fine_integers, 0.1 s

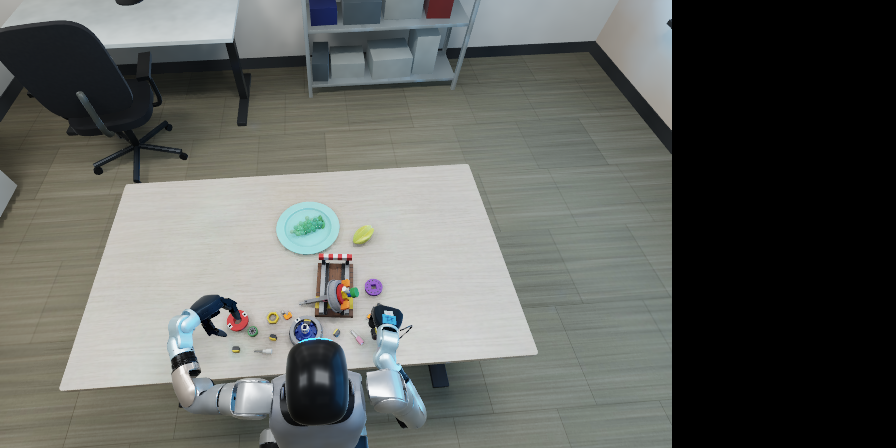R 208 -166 83, -6 58 -81, 99 -3 -10, 21, tips -54 68 112, -50 96 119, -62 49 36. L 240 262 147, -34 -47 -81, 82 -57 -1, 46, tips 4 54 125, 5 109 132, 42 42 54. Camera -154 -32 1215, 56 -3 -83, -7 -100 -1
20797,-16564,8346,-18962,-17786,-5086,2146,-5399,6761,11207,-5012,9559,11924,-6196,4883,3587,23996,26156,14708,24365,12827,-7946,4604,411,5352,12468,456,10896,13173,4181,4182,5409

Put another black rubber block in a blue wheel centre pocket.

21516,-13550,11336,-18623,-18219,-4939,427,-5401,6753,11208,-5017,9574,11926,-6196,4883,3586,23987,26151,14691,24368,12825,-7955,5125,402,5392,12466,444,10851,13167,4181,4182,5408
